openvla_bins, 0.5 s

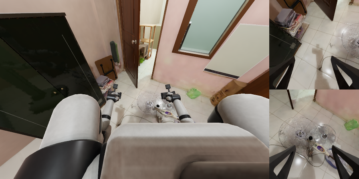R 345 54 816, 13 -5 99, 98 -15 -14, 89. L -210 48 815, -13 -8 99, 98 17 14, 89. Base. Camera 1278, 0 -69 -73

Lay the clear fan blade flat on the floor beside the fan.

128 128 128 128 128 128 253 128 128 128 128 128 128 252 146 120 132
